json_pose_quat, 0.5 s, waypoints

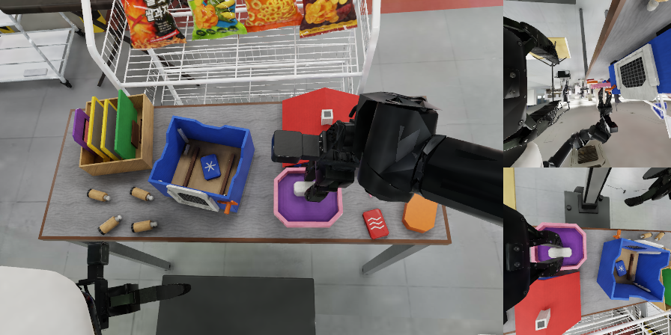R 383 -226 94, 2 31 -95, 100 -3 1, 26. L 182 23 77, 18 -98 -13, -8 -15 99, 93. Camera 135 -192 839, 37 11 -92, 0 -99 -12
{"right": {"position": [0.383, -0.226, 0.094], "rotation": [0.106, -0.710, -0.687, -0.113], "gripper": 0.026}, "left": {"position": [0.182, 0.023, 0.077], "rotation": [0.651, 0.753, 0.028, 0.092], "gripper": 0.093}}

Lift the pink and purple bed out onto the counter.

{"right": {"position": [0.376, -0.240, 0.031], "rotation": [0.107, -0.713, -0.685, -0.110], "gripper": 0.000}}
